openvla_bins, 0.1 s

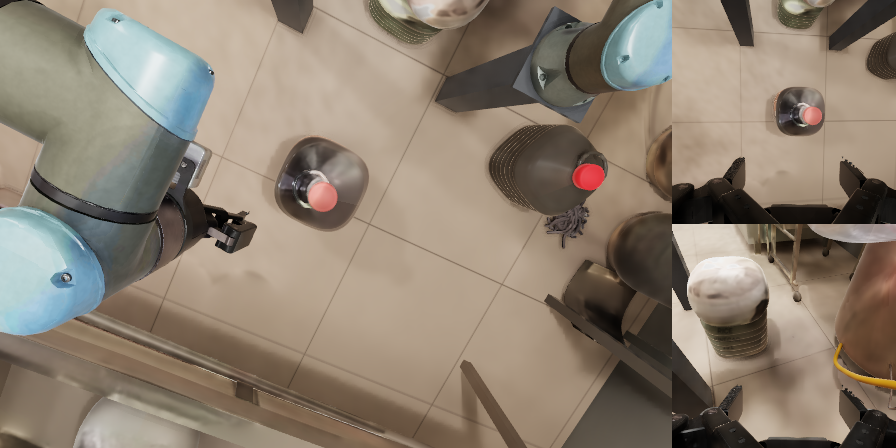R 751 -446 965, -47 -67 58, 73 -66 -17, 88. L -164 -27 544, 6 -17 98, 90 43 2, 87. Camera 1531, 5 22 -97

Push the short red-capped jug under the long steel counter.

134 134 141 115 120 132 255 128 128 128 128 128 128 253
